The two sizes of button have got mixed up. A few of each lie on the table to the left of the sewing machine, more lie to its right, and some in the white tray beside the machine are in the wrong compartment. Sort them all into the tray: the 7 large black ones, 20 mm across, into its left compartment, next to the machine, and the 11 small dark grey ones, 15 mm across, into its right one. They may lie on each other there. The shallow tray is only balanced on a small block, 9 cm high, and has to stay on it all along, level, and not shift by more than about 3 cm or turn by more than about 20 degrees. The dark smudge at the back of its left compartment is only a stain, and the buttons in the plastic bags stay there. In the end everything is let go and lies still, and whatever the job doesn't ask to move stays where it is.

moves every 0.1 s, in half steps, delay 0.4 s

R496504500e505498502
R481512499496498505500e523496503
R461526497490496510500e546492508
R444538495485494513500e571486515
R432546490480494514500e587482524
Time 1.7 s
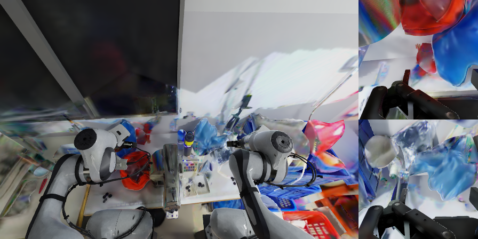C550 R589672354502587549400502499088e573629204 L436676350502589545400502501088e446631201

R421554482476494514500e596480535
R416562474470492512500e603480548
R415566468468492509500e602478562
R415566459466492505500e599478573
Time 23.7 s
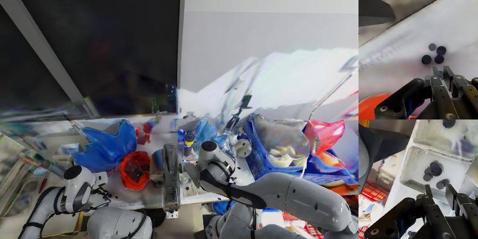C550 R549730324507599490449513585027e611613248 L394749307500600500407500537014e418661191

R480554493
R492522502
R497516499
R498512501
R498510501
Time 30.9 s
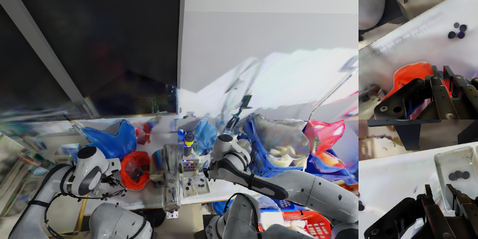C550 R567731325498597475400499503027e634630248 L420718312500600491407504536014e408654200

R598556532522504502500 L583394520491500500490
R601556533521504500500 L583396517489500501490
R590550529518504499500 L590404518489500501490
R578544527515504498500 L598410518491500500490
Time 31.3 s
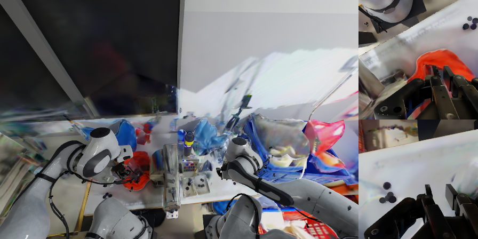C550 R589741331500599484400501507027e633633239 L438696316501599484407507536014e400641215

R556532519511502499500 L609424514
R543524515507502501500 L613434512
R518510508 L623454511
R507504505 L629466512
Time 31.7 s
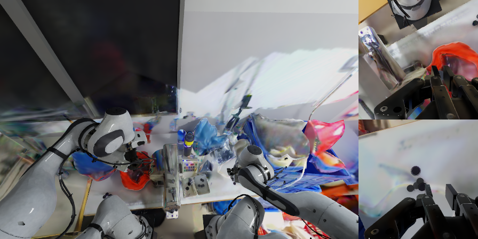C550 R608751337500600497401500511027e632635233 L457677320500598478407508536014e403626230

L634484509503498501490
L633492508
L633498503504500500490
L632500506504500500490
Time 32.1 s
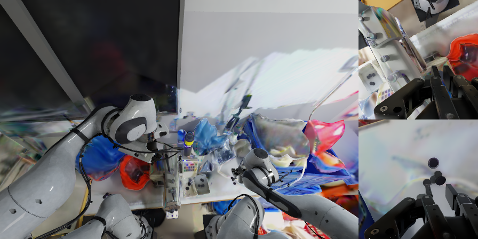C550 R613754339499600500401499511027e633636233 L482666322500597478407509536014e412615242

L635500507507500501490
L634502505507500501490
Re506510494 L629522505507500501490
Re506512494 L625540505506500499490
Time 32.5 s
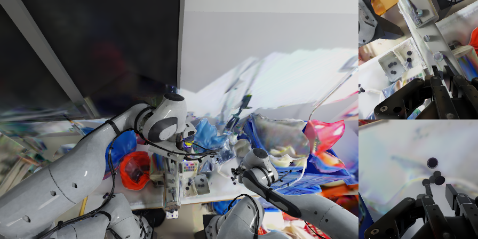C550 R613754339499600500401499512027e633636233 L509665323500598481407507536014e424608252

L600580506506498499490
L578602504507498501490
L538624502507500501490
L517630502509500500490
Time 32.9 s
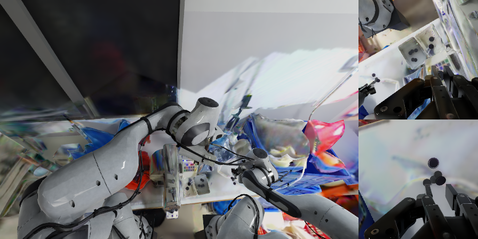C550 R613754339500600500401500512027e633636233 L536670323500599486407505537014e439603260

L499634503509500500490
L499634503508500498490
L501636502507500501490
L499634503507500501490
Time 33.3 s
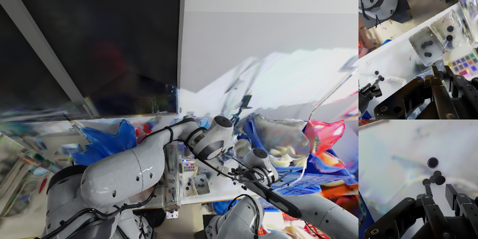C550 R613754339500600500401499512027e634637233 L546693324500600491407503536014e449602265

L500620500507500501490
L501606502506500499490
L499580503
L501566502504500500490
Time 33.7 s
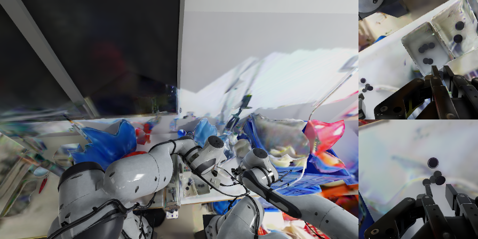C550 R613754339499600500401499512027e634637233 L545721324499600496407501537014e455603268

Re506510494 L501538502
Re506512494 L502522499
L500506500502500499514
L501504502502500499509
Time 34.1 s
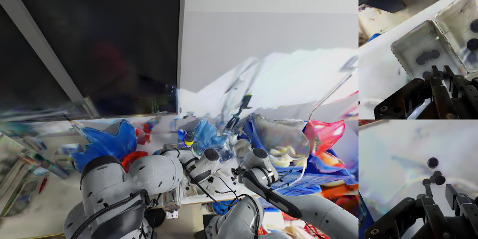C550 R613754339499600500401499512027e634638233 L545739324500600499407500536014e464604272

L500504500500500500509
hold
L500490500
L501478502
